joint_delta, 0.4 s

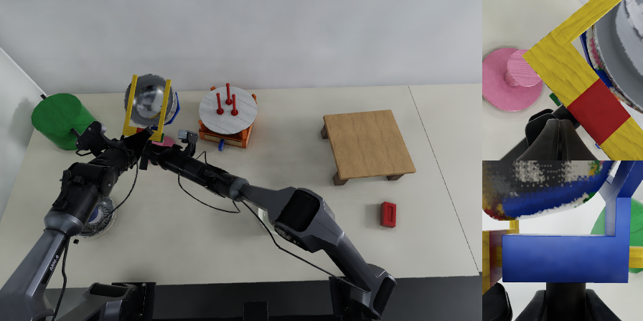R joints 54 137 -94 -13 -42 75, 369 251 204, 47 88 6, 41 -16 -90, 20. L joints -8 72 -51 6 27 -51, 354 260 246, 73 -4 -69, 42 -77 49, 0. Camera -1 -2 857, 44 0 -90, -2 -100 -1

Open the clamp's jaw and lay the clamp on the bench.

R454443601581537165480 L475440610731202512500
